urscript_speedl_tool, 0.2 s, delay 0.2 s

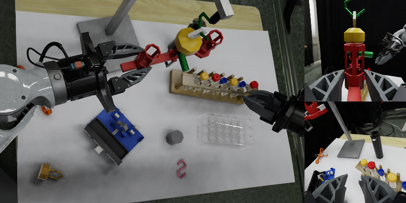R 529 711 236, -70 51 50, 71 36 61, 24. L 224 624 256, 93 0 37, 37 0 -93, 29. Camera 924, 35 90 26, 93 -37 0

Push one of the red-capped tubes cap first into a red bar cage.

speedl(in_tool([-0.027, 0.028, -0.007, -0.06, 0.04, -0.04]), a=5) # right
rq_move(177) # right
speedl(in_tool([0.000, 0.000, 0.000, 0.00, 0.00, 0.00]), a=5) # left
rq_move(253) # left
